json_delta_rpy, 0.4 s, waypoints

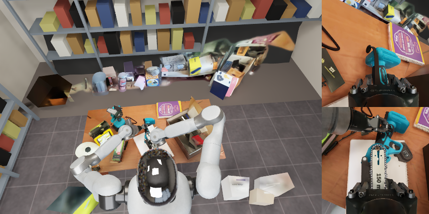R 398 26 130, 29 12 -95, 41 -91 1, 36. L 581 67 54, 50 -50 -70, 0 -82 58, 39. Camera -140 -8 1393, 56 -3 -83, -8 -100 -1

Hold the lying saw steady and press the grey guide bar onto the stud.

{"right": {"position": {"x": 0.0, "y": 0.0, "z": -12.0}, "rotation": {"roll": 0.4, "pitch": 0.3, "yaw": -0.3}, "grip": 0.00}, "left": {"position": {"x": -0.1, "y": -0.7, "z": 0.0}, "rotation": {"roll": 0.0, "pitch": 0.3, "yaw": -0.4}, "grip": 0.00}}
